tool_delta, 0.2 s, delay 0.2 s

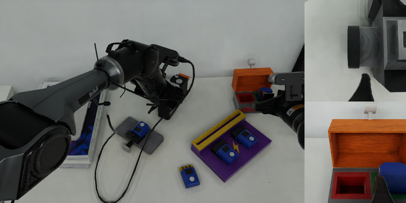R 299 507 478, -2 42 91, 100 0 2, 40. L 7 502 469, 22 91 35, 85 0 -52, 66. Camera 581, -3 74 67, 100 4 0

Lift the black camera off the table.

R500500500500500500499 L504502514500502500501
